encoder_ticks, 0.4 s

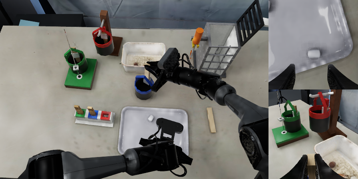R joints 19 112 -64 -69 -42 50, 424 -7 171, 48 81 -35, 86 -51 0, 9. L joints -76 108 -77 13 55 -60, 154 -70 87, 26 -9 -96, -34 -94 0, 43. Camera -3 4 850, 44 5 -90, 5 -100 -3
2266,3322,1318,1259,1570,2613,9,1188,3275,1177,2199,2677,1361,43

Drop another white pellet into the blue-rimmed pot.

2266,3322,1318,1259,1570,2613,0,1186,3292,1182,2192,2648,1369,44
